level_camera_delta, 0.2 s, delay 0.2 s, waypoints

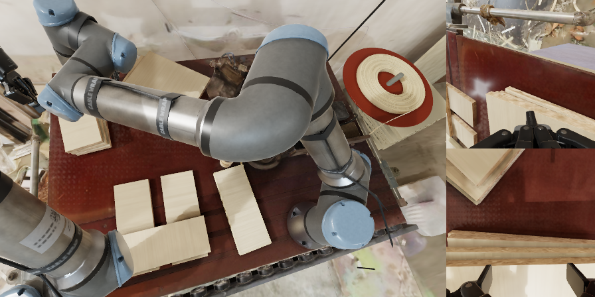R -356 642 390, -18 98 -7, 38 0 -93, 88. L -497 629 337, 38 81 -46, -31 57 76, 0. Camera 747, 10 93 34, 99 -11 0

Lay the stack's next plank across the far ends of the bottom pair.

R498501505500499500500 L498498503500500500500
